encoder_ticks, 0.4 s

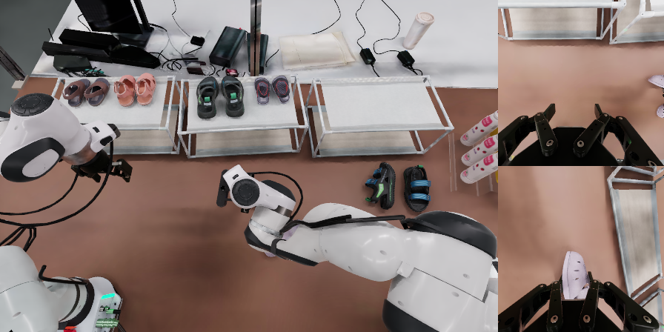R joints 88 36 -30 -112 -4 154 -14, 378 24 61, 37 3 -93, 92 -12 36, 50. L joints -49 -40 32 -155 22 117 -35, 335 438 253, 0 0 -100, 4 -100 0, 83. Camera 6 6 1012, 46 2 -89, 3 -100 0
3051,2456,1703,775,2005,3799,1886,50,1486,1587,2411,285,2293,3375,1646,83

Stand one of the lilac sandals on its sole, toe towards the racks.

3099,2453,1585,762,2015,3631,2220,10,1486,1587,2411,285,2293,3375,1646,84
